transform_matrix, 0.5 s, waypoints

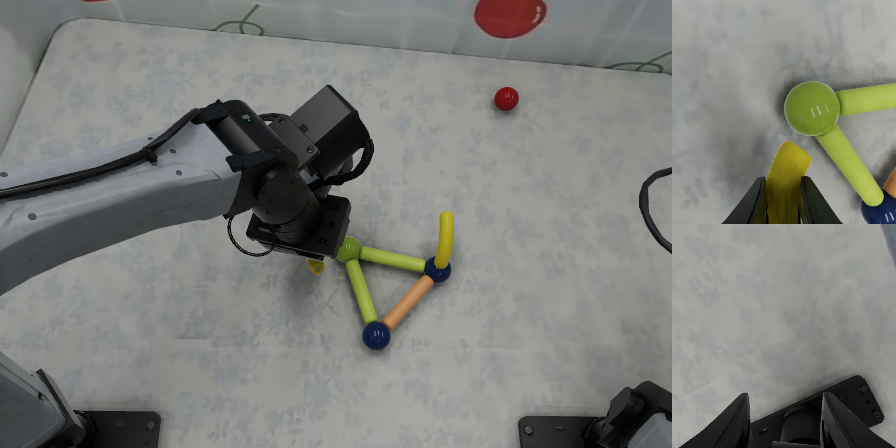R 114 -358 183, 26 -4 -96, -47 -88 -9, 36. L 223 27 73, 5 -22 -97, -29 -94 20, 17. Camera -20 -1 678, 41 1 -91, 1 -100 -1
right matrix: 0.840 -0.475 0.264 0.114 -0.482 -0.875 -0.040 -0.358 0.250 -0.094 -0.964 0.183; gripper: 0.036
left matrix: 0.956 -0.288 0.053 0.223 -0.270 -0.937 -0.222 0.027 0.113 0.198 -0.974 0.073; gripper: 0.017

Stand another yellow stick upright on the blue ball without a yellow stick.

right matrix: 0.895 -0.417 0.160 0.087 -0.415 -0.909 -0.044 -0.288 0.164 -0.027 -0.986 0.167
left matrix: 0.991 -0.038 -0.131 0.201 -0.053 -0.992 -0.115 0.019 -0.125 0.121 -0.985 0.084; gripper: 0.003
